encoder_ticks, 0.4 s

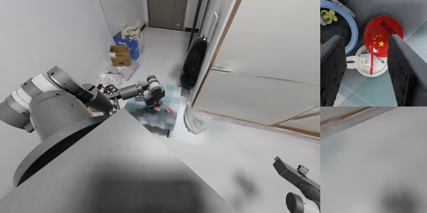R joints 111 -89 73 78 -11 -51 -157, 626 -405 140, 76 -2 -65, -3 -100 1, 86. L joints -101 -75 119 -93 -12 91 -102, 491 432 59, 13 7 -99, 95 -28 10, 29. Torso joints 377. Base. Head 42 56. Camera 129 52 792, 42 38 -83, 67 -74 0
3314,1035,2878,2931,1927,1463,262,86,899,1196,3399,991,1917,3081,888,29,377,0,0,2048,2526,2684

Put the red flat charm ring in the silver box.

3314,1035,2878,2931,1927,1463,262,86,922,1183,3426,984,1930,3067,884,27,377,0,0,2048,2525,2684
